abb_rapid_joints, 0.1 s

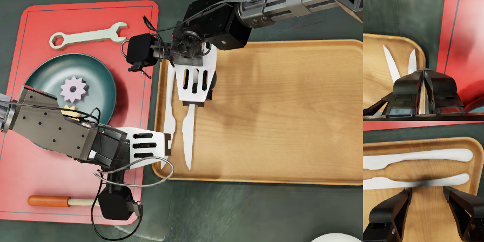R joints -14 21 17 2 43 -14, 105 -55 16, 0 15 -99, 100 -3 0, 59. L joints -10 24 15 21 45 66, -17 21 17, 20 -21 -96, 1 98 -22, 5. Camera -251 -205 841, 32 20 -93, 7 -98 -19
T_ROB_R: MoveAbsJ [-14.3,20.7,17.2,1.7,42.9,-14.4], vmax, fine, tool0;
T_ROB_R: g_MoveTo 59.3;
T_ROB_L: MoveAbsJ [-10.3,23.9,14.6,20.9,44.5,66.3], vmax, fine, tool0;
T_ROB_L: g_MoveTo 5.1;

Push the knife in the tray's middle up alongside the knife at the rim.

T_ROB_R: MoveAbsJ [-13.6,21.3,14.8,1.6,43.1,-14.0], vmax, fine, tool0;
T_ROB_R: g_MoveTo 60.6;
T_ROB_L: g_MoveTo 0.0;
